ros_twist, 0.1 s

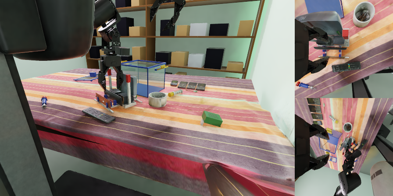R 375 -225 365, 6 58 -81, -13 81 57, 63. L 269 -25 77, -6 4 -100, -85 52 7, 64. Camera -361 -415 321, 88 28 -38, 31 -95 0

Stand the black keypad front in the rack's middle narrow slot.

right_twist: {linear: {x: 0.000, y: 0.000, z: 0.000}, angular: {x: 0.00, y: 0.00, z: 0.00}}
right_gripper: {position: 0.064}
left_twist: {linear: {x: -0.099, y: 0.066, z: -0.035}, angular: {x: -0.40, y: 0.04, z: -0.34}}
left_gripper: {position: 0.064}
